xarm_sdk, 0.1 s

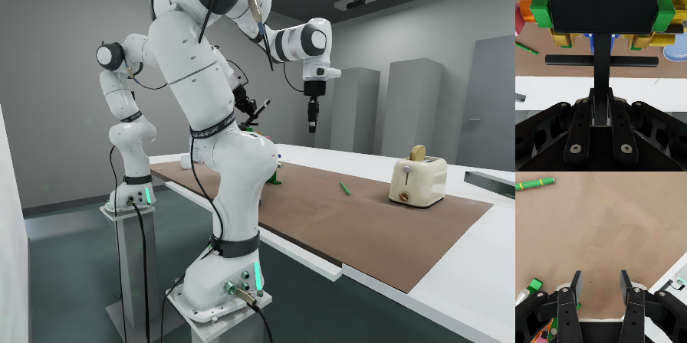R 402 -310 272, 0 0 -100, -82 -57 0, 48. L 424 47 315, 69 -2 -72, 1 100 -2, 17. Camera -346 -914 327, 62 75 -22, 77 -64 0
right.set_servo_cartesian([402.1, -310.4, 272.1, -179.7, 0.1, -55.0])
right.set_gripper_position(469)
left.set_servo_cartesian([424.0, 46.9, 315.4, -178.6, 43.7, -179.3])
left.set_gripper_position(166)

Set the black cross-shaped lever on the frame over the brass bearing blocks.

right.set_servo_cartesian([402.0, -310.4, 272.1, -179.7, 0.1, -55.1])
left.set_servo_cartesian([434.2, 45.2, 299.0, -179.6, 28.3, -180.9])
left.set_gripper_position(0)
